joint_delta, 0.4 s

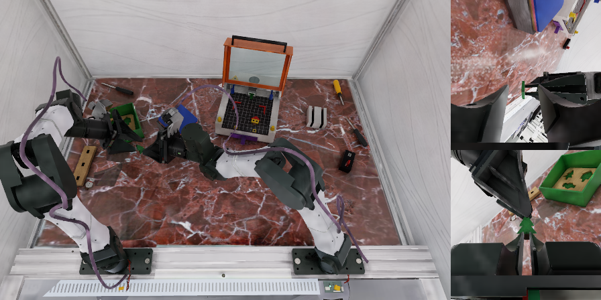R joints 54 127 78 41 -15 30, 306 233 134, 34 93 -12, 77 -35 -53, 9. L joints 18 102 74 -55 50 -7, 331 278 139, 31 -70 -64, 24 -60 76, 44. Camera -120 2 857, 51 -1 -86, 0 -100 1

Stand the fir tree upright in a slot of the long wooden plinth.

R500500500500500500491 L499511490508502495499
